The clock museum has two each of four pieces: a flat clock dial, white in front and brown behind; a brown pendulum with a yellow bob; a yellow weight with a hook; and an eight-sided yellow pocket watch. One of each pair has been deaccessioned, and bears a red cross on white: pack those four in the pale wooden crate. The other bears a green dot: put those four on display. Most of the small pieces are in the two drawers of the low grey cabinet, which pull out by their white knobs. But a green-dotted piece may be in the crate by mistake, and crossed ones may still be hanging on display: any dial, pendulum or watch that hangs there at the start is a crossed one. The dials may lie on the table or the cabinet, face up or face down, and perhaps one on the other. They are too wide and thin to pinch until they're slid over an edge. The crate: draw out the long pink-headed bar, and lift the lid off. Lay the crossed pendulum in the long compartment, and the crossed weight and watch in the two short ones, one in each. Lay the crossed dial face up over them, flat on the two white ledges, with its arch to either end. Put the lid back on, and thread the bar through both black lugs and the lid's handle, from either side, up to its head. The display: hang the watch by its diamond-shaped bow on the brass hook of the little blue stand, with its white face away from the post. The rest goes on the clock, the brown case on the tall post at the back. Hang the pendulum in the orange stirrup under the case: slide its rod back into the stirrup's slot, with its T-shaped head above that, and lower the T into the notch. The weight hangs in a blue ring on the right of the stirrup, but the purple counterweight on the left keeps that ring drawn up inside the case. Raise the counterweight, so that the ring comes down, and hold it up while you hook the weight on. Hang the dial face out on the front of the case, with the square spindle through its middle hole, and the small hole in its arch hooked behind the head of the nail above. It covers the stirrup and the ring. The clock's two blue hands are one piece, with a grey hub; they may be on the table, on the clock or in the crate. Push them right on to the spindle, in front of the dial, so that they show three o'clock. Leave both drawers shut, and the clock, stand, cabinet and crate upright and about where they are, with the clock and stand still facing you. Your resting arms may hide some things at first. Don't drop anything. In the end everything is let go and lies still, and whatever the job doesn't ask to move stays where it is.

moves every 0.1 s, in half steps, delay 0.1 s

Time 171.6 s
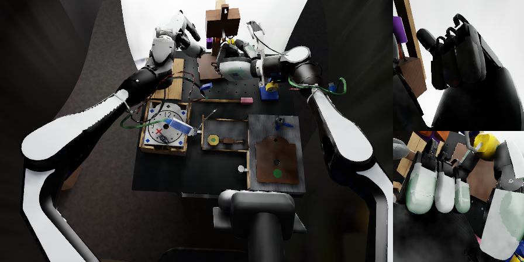C569 R527670386499560580592470524020 L501660379590534527472500596028

L497492500
L500494500
L503494500
L501494501
L501494501
L500496500
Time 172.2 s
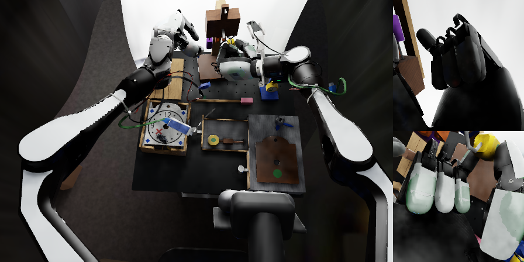C569 R527670386499560580592470524020 L500659379590534527472500596028

hold
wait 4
R500500500501500501529 L474486475504502510500
R500500500501500501529 L447474451510504521500
R499500499499500501522 L413456428514504528500
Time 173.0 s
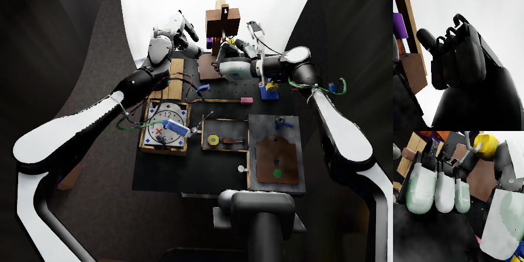C569 R527670386499559580592470524025 L499658376589537525474497597028

R497500497499500501514 L386448416514502534500
R496498499500500500509 L375442410514502534500
R499500499500498500507 L374440409516500532500
R500500494500500500506 L374440406517500534500
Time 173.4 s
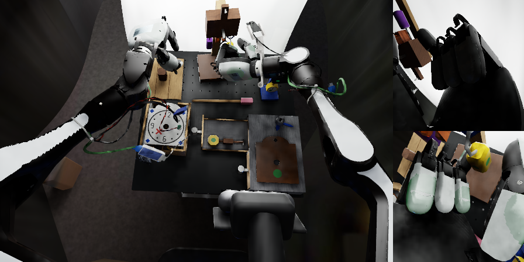C569 R526670386498560580592470524038 L483649360580555524483483597028

R496500487500500500505 L374442406517500534500
R496498470500500500505 L376442406517500531500
R504498459 L378444407517500531500
R514498449496504501500 L398456424513500524500
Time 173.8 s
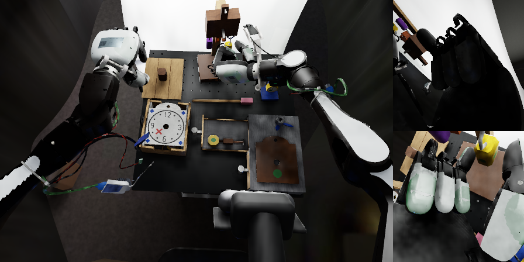C569 R523670382498560580593471524039 L463639343565571528494468595028

R524502445492512503500 L422466443509496514500
R519504438479528513500 L452480469506496506500
R508508429468540521500 L482490487
R500508424462548527500 L493500496
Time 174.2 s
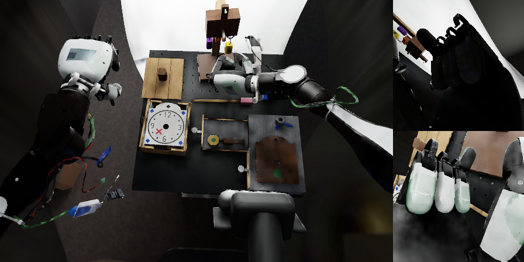C569 R524672371504569572597480515039 L451634334557575532497463593028

R494508421459554530500
R490510419455552531500
R488512421455548531500
R487508425459556530505
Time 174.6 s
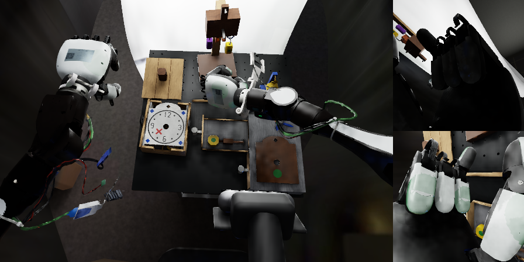C569 R522675356507590544598501482039 L451634334558575533496462593028

R485506429462564530505
R480506427463564534505
R476500434471558533500
R476504431469558534500
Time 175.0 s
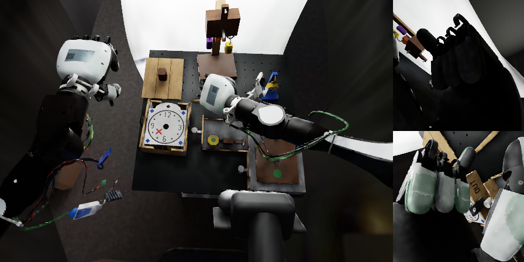C569 R520678342497599513579510439040 L451634334557575533497462593028

R477508429468560536500
R475510425469560534500
R475510425469562534500
R477512424473562533500
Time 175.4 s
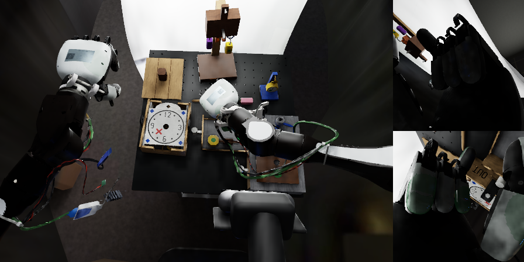C569 R517680329473596496541508409040 L451634334557575533497462593028

R477512424475562531500
R481510439482546521500
R486510452486530514500
R490504473494514509500
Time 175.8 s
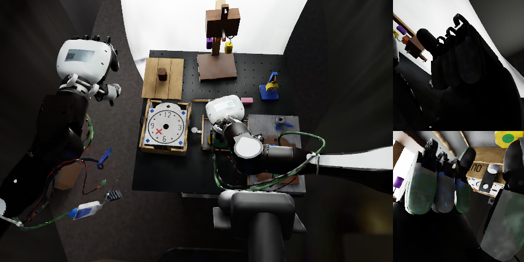C569 R514682318454588496505498400040 L451634334557575533497462593028

R496502487
R497502494
R497500497
R497500497
